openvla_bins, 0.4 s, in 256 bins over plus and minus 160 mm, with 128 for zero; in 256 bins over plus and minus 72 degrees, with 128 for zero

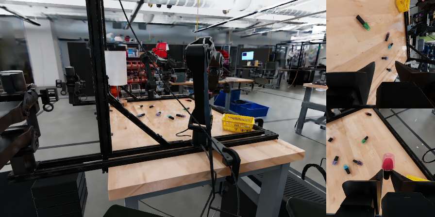R 255 -65 946, 8 61 79, 98 9 -17, 16. L 30 -142 1233, 8 87 -48, -11 -47 -87, 45. Camera 351, 0 -96 -27

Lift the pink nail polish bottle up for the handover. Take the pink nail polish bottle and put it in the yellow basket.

172 156 83 84 140 142 0 83 146 156 165 72 150 147
